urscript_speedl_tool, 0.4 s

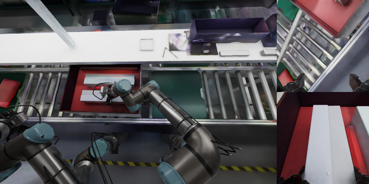R -284 802 214, -59 81 2, 4 0 100, 86. L -641 585 29, -36 89 29, 50 45 -74, 88. Camera 1039, -5 95 29, 100 5 0

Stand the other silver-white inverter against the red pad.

speedl(in_tool([-0.001, 0.026, -0.001, 0.00, 0.00, 0.00]), a=5) # right
rq_move(123) # right
speedl(in_tool([0.000, 0.000, 0.000, 0.00, 0.00, 0.00]), a=5) # left
rq_move(0) # left
